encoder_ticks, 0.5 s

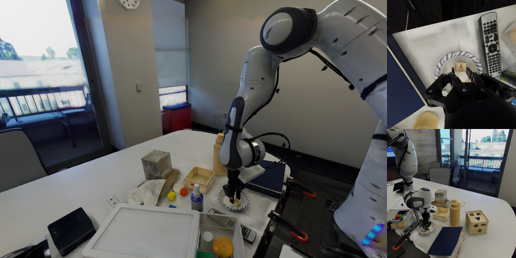R joints -9 45 3 -137 20 175 -13, 397 -42 36, -12 9 -99, 26 96 5, 42. Camera 163 539 625, 60 -72 -36, -77 -63 -2
1950,2556,2086,485,2275,4040,1905,42

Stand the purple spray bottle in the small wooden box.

1978,2466,2070,440,2278,3995,1924,46
